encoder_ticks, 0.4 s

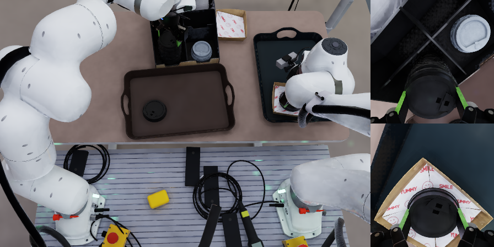R joints 10 -33 -6 -167 -4 136 -24, 329 -391 35, 1 0 -100, 53 -85 0, 75. L joints -24 18 -10 -98 4 116 1, 549 63 118, -1 1 -100, -56 -83 0, 75. Camera -174 29 1066, 37 -1 -93, -2 -100 1
2159,1678,1978,152,2007,3598,1770,75,1774,2252,1935,939,2094,3362,2056,75

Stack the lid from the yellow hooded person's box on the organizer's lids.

2185,1643,2016,239,2034,3474,1802,65,1774,2255,1936,933,2096,3371,2056,88
